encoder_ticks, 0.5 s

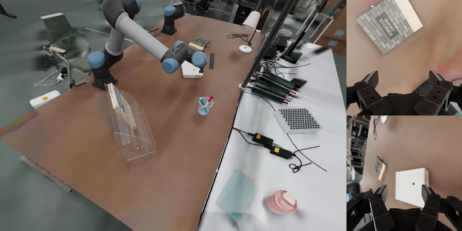R joints -181 -61 82 -100 -36 -29, 645 -206 236, -11 81 -57, 32 -51 -80, 59. L joints -198 -108 116 -91 -100 21, 338 521 271, -17 -13 -98, -61 -77 21, 85. Camera 861 -1165 856, -23 57 -79, 89 45 7
-7,1358,2985,910,1642,1724,59,-207,816,3371,1012,911,2291,85

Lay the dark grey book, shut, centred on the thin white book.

-7,1358,2985,910,1642,1724,59,67,1178,3388,873,511,2449,85
